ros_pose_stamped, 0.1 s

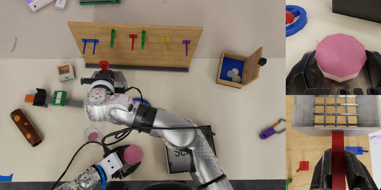R 369 131 196, 75 -1 -66, 1 100 -1, 15. L 166 65 10, 49 -78 -38, -85 -53 0, 57. Camera 72 33 959, 29 0 -96, 0 -100 0
right_pose: {position: {x: 0.3686, y: 0.1306, z: 0.1960}, orientation: {x: 0.002, y: 0.911, z: -0.006, w: 0.412}}
right_gripper: {position: 0.0149}
left_pose: {position: {x: 0.1660, y: 0.0651, z: 0.0102}, orientation: {x: 0.726, y: -0.403, z: 0.488, w: 0.268}}
left_gripper: {position: 0.0572}

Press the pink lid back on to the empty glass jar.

right_pose: {position: {x: 0.3745, y: 0.1279, z: 0.2014}, orientation: {x: 0.017, y: 0.908, z: -0.006, w: 0.419}}
right_gripper: {position: 0.0000}
left_gripper: {position: 0.0169}
